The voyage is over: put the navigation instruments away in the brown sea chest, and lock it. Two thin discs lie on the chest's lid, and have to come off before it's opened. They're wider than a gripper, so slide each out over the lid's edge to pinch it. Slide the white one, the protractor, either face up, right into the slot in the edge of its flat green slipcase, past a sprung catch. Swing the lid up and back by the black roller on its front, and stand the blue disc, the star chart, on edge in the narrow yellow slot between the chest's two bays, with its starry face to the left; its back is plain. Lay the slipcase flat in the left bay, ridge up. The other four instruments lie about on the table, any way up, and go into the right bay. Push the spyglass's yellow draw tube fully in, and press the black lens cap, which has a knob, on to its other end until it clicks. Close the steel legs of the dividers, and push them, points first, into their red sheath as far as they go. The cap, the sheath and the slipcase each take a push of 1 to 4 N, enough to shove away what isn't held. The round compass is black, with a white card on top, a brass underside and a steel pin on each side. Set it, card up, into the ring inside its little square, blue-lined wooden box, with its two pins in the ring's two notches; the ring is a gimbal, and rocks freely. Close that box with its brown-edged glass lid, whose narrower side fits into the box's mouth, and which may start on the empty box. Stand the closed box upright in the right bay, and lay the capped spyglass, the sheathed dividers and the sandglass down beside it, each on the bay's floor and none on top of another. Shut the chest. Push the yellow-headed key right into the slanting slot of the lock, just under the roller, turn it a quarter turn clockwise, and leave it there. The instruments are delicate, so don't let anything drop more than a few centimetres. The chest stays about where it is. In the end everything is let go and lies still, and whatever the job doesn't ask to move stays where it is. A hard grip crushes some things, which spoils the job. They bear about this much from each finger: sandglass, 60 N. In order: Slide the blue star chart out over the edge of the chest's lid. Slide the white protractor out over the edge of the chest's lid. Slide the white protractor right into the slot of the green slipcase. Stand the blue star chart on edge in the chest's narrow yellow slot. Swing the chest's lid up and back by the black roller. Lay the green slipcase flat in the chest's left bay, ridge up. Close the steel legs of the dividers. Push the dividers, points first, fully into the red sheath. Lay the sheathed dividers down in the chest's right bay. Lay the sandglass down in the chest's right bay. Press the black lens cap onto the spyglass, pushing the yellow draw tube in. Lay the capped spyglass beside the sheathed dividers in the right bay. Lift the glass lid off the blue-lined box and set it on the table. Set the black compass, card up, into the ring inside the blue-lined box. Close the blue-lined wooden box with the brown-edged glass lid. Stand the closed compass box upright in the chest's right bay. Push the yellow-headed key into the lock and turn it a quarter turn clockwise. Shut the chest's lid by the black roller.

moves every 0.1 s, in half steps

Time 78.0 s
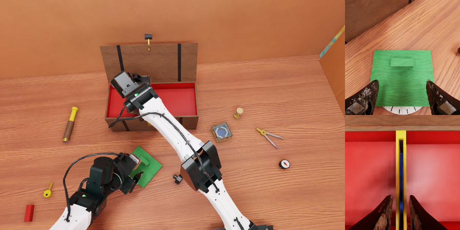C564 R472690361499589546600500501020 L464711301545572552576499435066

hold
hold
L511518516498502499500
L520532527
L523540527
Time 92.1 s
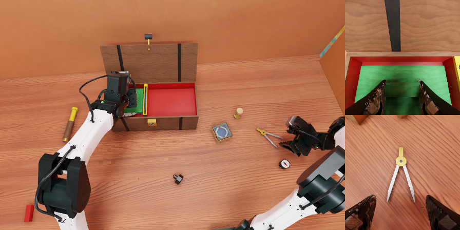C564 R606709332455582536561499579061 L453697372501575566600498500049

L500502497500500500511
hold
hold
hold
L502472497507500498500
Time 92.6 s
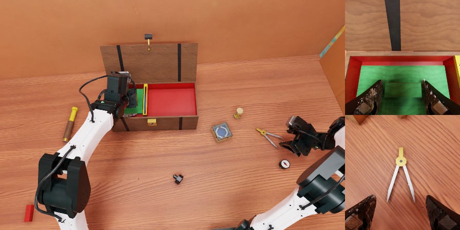C564 R606709332455582536561499579061 L453697372501575566600498500055

L504440498512500497500
L504426498515500496500
L501410498518500496500
L491412486516500495500
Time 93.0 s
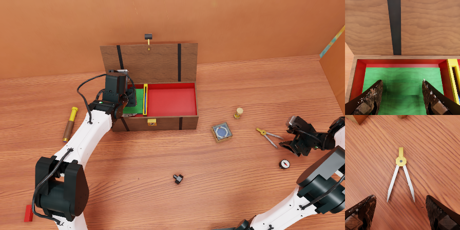C564 R606709332455582536561499579061 L453693372502573568600498500055

L483420472514498495500
L469432452508498496500
L455440439505498496500
L448446432
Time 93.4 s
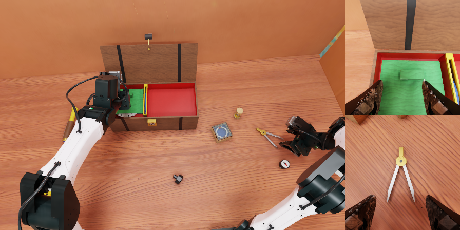C564 R606709332455582536561499579061 L449686366501571571600497502055

L467458451
L472466447501504498500
L471474439
L460474426498504496500
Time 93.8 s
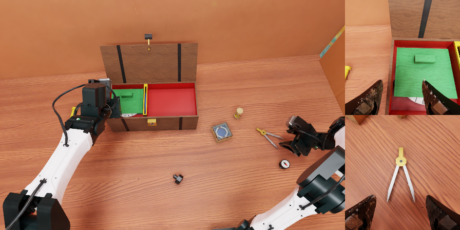C564 R606709332455582536561499579061 L442683357499571570600499503055

L471468449
L473470450501504496500
L471482439500504497500
L460488426
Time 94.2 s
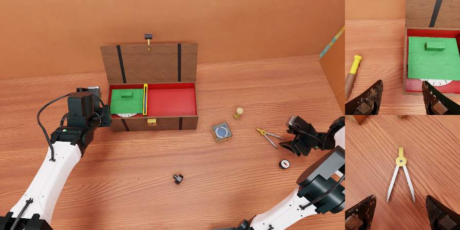C564 R606709332455582536561499579061 L434681346498573569600499505055

L474480448501504496500
L475482449501506496494
L473490440499506494494
L462496424498504496500
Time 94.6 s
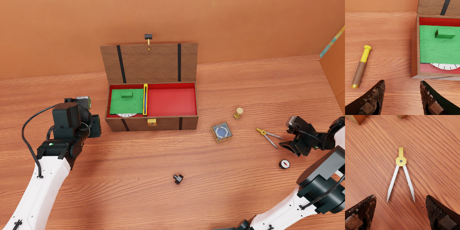C564 R606709332455582536561499579061 L427681336497574567600498506050

L477488448502506497500
L480490450502508497500
L476498442499508494500
L466500428498506496500
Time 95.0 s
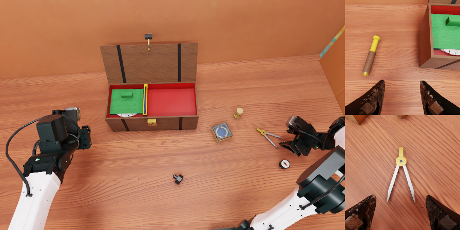C564 R606709332455582536561499579061 L420682327497575566600498507050

L483492450502506497500
L483494450502508497500
L476502442501508496500
L465508429498506496500
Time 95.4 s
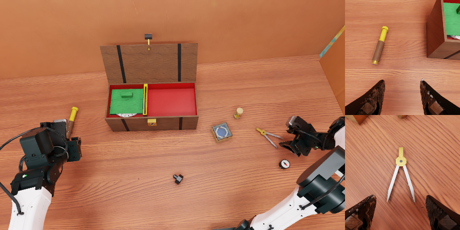C564 R606709332455582536561499579061 L413683317496576565600498508050

L485498454501508496500
L487500453502510497500
L481506446502510497500
L470510430500508497500
